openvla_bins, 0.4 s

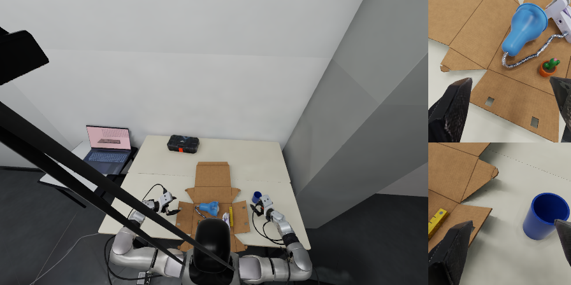R 248 347 936, -39 -17 90, 89 -32 33, 74. L -201 334 867, 74 17 65, 40 66 -63, 69. Camera 1034, 0 -69 -72

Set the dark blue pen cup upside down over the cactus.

146 132 133 130 133 138 231 128 128 128 128 128 128 217
